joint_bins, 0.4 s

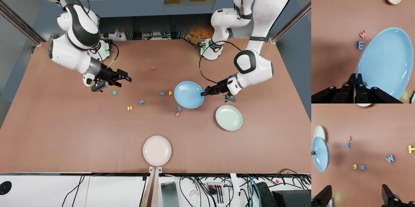R joints 13 -3 13 -124 47 130 -3, 474 -158 312, -2 60 -80, 2 -80 -60, 89. L joints 0 3 -9 -135 -52 130 27, 491 331 183, 2 -62 -78, 3 -78 62, 6. Camera 828 32 935, -34 -3 -94, 0 100 -3

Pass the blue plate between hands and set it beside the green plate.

128 128 128 128 128 128 128 255 142 156 140 132 129 135 161 1
